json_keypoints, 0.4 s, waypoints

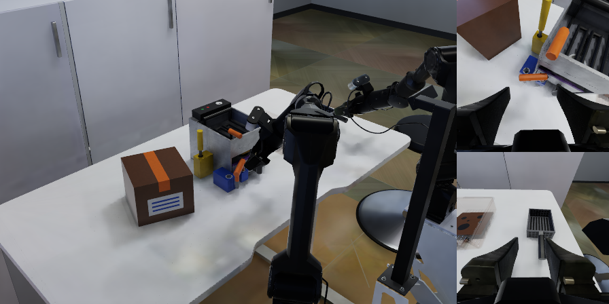R 393 -425 90, 86 -4 -51, -3 -100 3, 44. L 353 32 115, 54 22 -81, 46 -89 7, 81. Camera -366 801 762, 63 -58 -52, -68 -73 0
{"right": {"points": [290.0, -419.7, 150.9, 394.2, -392.8, 88.8, 392.2, -457.1, 90.9]}, "left": {"points": [288.7, 6.5, 212.8, 376.6, -12.4, 118.7, 330.3, 77.2, 111.8]}}

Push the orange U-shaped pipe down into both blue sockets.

{"right": {"points": [268.7, -443.3, 143.3, 369.0, -416.6, 74.9, 365.5, -481.2, 75.2]}, "left": {"points": [288.5, 6.6, 213.1, 376.6, -12.6, 119.0, 330.0, 77.7, 112.1]}}
